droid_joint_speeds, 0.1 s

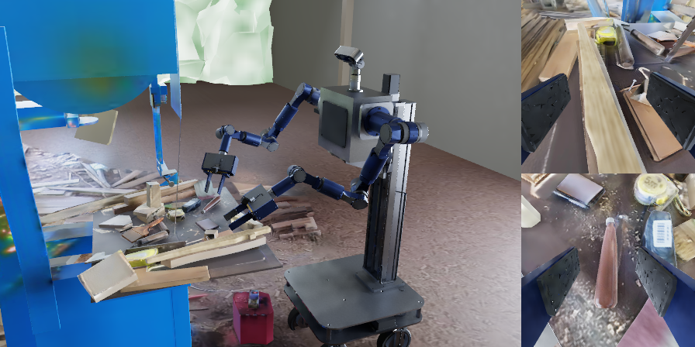R joints -62 71 80 -87 48 81 -38, 574 -204 78, 42 49 -76, 76 -65 0, 56. L joints -93 -117 113 -105 37 57 -12, 615 217 122, 87 -6 -50, -7 -100 1, 72. Camera 1030 1677 860, -32 -88 -34, -94 34 0

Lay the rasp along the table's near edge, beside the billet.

[0.00, 0.00, 0.00, 0.00, 0.00, 0.00, 0.00, 0.35, 0.22, 0.43, -0.06, -0.96, -0.53, 0.51, 0.38, 0.16]
